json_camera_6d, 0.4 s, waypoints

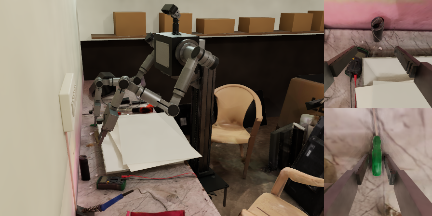R -491 119 2091, -17 94 30, -24 -34 91, 26. L -306 160 1405, -41 89 21, -24 -33 91, 62. Base. Camera 843, 0 -94 -34
{"right": {"position": [-0.491, 0.119, 2.091], "rotation": [-0.957, -0.082, -0.278, -0.235, -0.338, 0.911], "gripper": 0.026}, "left": {"position": [-0.306, 0.160, 1.405], "rotation": [-0.880, -0.327, -0.345, -0.236, -0.330, 0.914], "gripper": 0.062}, "base": [0.000, 0.000, 0.000]}

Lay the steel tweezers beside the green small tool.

{"right": {"position": [-0.489, 0.105, 2.090], "rotation": [-0.958, -0.086, -0.274, -0.230, -0.339, 0.912], "gripper": 0.024}, "left": {"position": [-0.306, 0.159, 1.405], "rotation": [-0.879, -0.328, -0.345, -0.235, -0.330, 0.914], "gripper": 0.062}, "base": [0.000, 0.000, 0.000]}
